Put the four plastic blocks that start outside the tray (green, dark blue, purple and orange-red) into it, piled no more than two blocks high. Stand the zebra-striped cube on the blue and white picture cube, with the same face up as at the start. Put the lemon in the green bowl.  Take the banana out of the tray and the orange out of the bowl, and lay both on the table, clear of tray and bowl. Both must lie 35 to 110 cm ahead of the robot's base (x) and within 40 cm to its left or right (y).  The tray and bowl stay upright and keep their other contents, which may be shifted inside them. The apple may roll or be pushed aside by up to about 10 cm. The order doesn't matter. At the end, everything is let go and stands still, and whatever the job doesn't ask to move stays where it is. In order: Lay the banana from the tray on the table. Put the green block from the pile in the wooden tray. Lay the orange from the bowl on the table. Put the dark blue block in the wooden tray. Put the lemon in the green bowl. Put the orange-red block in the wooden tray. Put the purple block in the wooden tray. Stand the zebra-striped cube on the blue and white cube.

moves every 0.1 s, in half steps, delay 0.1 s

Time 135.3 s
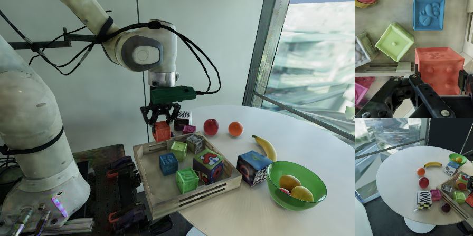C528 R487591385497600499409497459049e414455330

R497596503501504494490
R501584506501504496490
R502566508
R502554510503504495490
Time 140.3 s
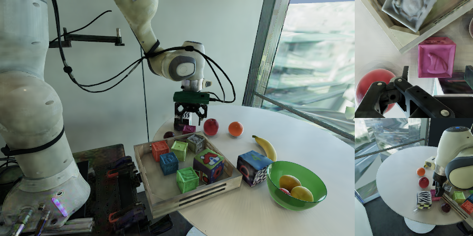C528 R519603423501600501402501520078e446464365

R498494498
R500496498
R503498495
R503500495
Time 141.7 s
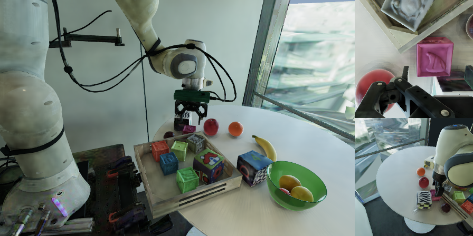C528 R519602423499600499402499520078e446465366

R502562502
R505562505
R507558505
R508544507
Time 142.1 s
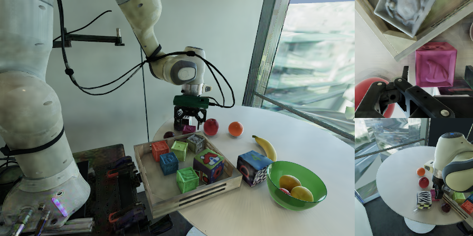C528 R518610422499600498402499520078e449467368

R508534509
R508520510505502497500
R508512510505502497500
R508508510505502497500
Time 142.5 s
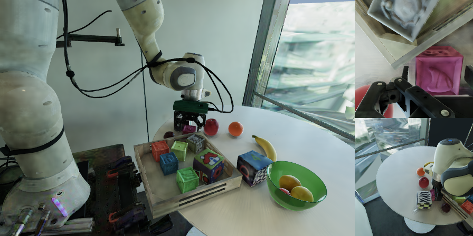C528 R518613422499600497402499520078e451469370

R508506510
R508508510505502497460
R508508510505502497460
R504508507504502499460
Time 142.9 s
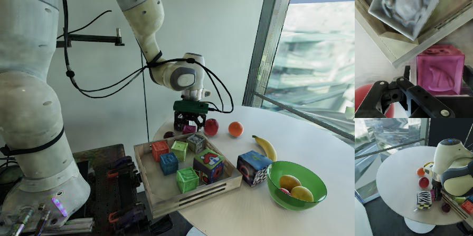C528 R519614422500600499402500520064e451469370

R501506504502500500460
R500504502502498500460
R500504502500498500460
R500504502500498500460
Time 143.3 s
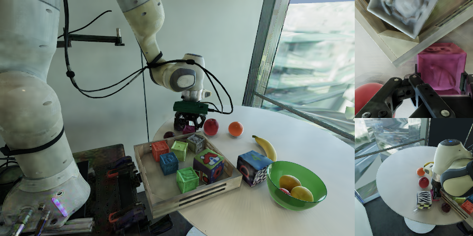C528 R519614423500600499402500521048e451469370

R500504502500498500460
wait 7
R498486500
R496466501
R491422498
R485378495
R475354479500502502490
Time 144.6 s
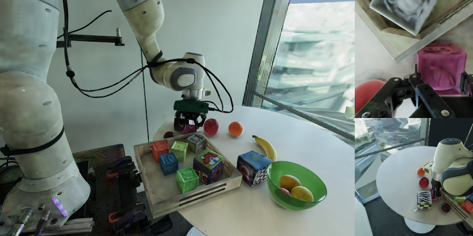C528 R520610424500600500402500521048e449467368

R469344460498506502490
R459370406496520501490
R449404360496534501490
R440438317494552501490
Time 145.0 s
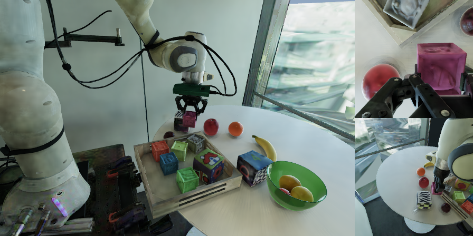C528 R518592419500600502404500527048e440460358

R431456296496562501490
R427462293496572501490
R424462298498578500490
R423460304500580500490
